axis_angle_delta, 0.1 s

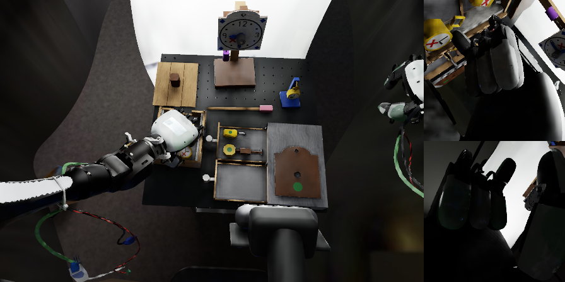R 459 -284 233, 38 52 -76, -92 19 -34, 30, tips 40 99 68, 43 47 77, 23 76 1, 39 72 -12, 53 71 -25. L 362 168 58, -21 -48 -85, 83 -55 10, 34, tips 33 -102 76, 36 -46 84, 15 -76 10, 30 -76 -4, 44 -76 -15. Camera 114 81 784, 36 2 -93, 6 -100 0

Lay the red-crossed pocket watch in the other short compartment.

right position: 0.0 -0.2 0.0; rotation: 0.09 -0.05 -1.00 0.3; gripper: 3.6; index: 0.0 0.1 0.0
left position: -0.2 0.1 -1.0; rotation: 0.62 0.76 -0.20 0.4; gripper: 0.0; thumb: 0.0 0.0 0.0
